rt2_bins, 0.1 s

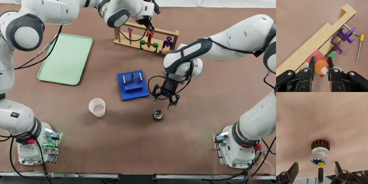R 154 -133 86, -58 30 -76, -43 -90 -3, 73. L 561 -72 244, 28 -44 -85, -86 -52 -2, 22. Camera -262 6 1100, 44 -1 -90, 1 -100 2

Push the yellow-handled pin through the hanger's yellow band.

0 143 121 132 136 116 153 37 128 128 128 128 128 128 254
